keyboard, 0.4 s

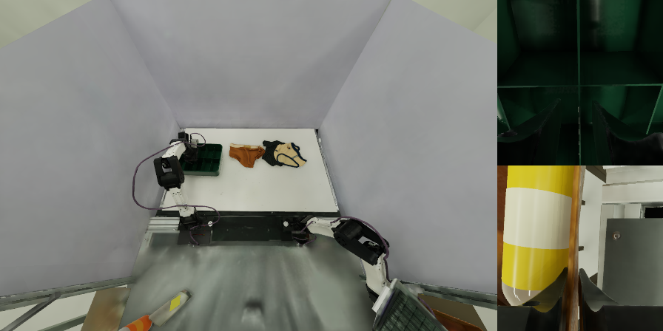R 588 897 -239, 38 65 -66, -87 49 -2, 8. L -391 905 576, 2 96 29, 100 0 -5, 30. Camera 964, -1 86 52, 100 1 0

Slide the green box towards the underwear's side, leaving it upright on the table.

R> a43 r10 s7 k6 e13 x8
